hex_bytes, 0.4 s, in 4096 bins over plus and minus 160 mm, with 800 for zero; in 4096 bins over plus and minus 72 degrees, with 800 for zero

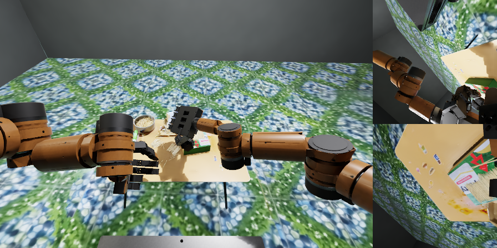R 30 608 603, 51 85 14, 27 0 -96, 7, tips -97 -83 139, -79 -90 137, -52 -101 133, -37 -90 43, -19 -109 35. L -108 575 436, 92 19 35, -18 98 -6, 25, tips -95 80 143, -86 102 144, -63 119 142, -37 90 42, -19 109 34. Base. Camera 679, 1 65 76, 100 -2 0

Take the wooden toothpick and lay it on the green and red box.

7F4805817800800800F51800800800800800800800800800800800800800800800800800800800800800D77800800800800800800800800800800800800800800800800800800
